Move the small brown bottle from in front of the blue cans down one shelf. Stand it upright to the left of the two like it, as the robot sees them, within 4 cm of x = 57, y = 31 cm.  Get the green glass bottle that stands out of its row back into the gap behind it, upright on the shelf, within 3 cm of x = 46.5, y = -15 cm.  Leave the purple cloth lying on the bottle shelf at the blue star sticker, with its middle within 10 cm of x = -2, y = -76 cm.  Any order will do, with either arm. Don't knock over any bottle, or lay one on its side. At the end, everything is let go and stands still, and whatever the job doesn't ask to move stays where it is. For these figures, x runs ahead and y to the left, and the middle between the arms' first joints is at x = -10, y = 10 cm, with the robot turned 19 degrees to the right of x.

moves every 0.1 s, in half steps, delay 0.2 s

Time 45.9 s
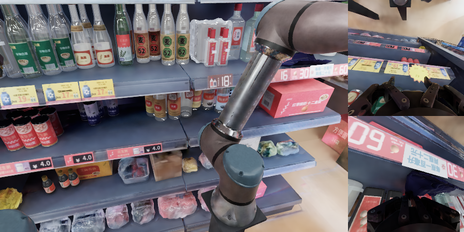C533 R659562481452556567419500442009 L363554382483587546406500466088

hold
R498502508500502500491
R498504515498506499491
R498508522498510499491
R496510526498512499491
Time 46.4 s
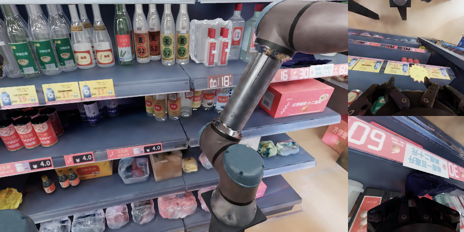C533 R660562482452556568418500442009 L363554382483587546406500466088

R495508527498514499491
R497510528498514499491
R496506521498510499536
R496502514498506499536
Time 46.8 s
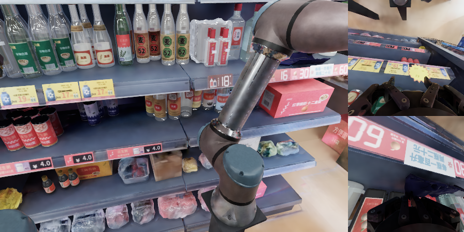C533 R660564485455557569416499446009 L363554382483587546406500466088

R498500508500504500536
R498498503500502500536
R505478477506502501540
R512456453511500505527
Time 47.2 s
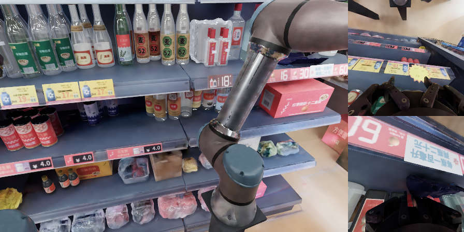C533 R660564487458557570414499449023 L363554382483587546406500466088

R522434422516500508530
R530414401520500510530
R532408398522500511537
R532410398520500513530
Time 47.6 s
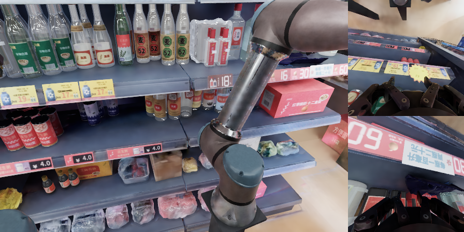C533 R661561483457554572414499449053 L363554382483587546406500466088

R524432423515500509520
R517456449510500506512
R509476470507500504505
R505488484
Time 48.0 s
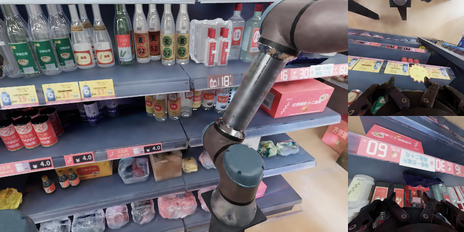C533 R664550471455546576414500449084 L363554382483587546406500466088

R502494492
R502498497
hold
hold
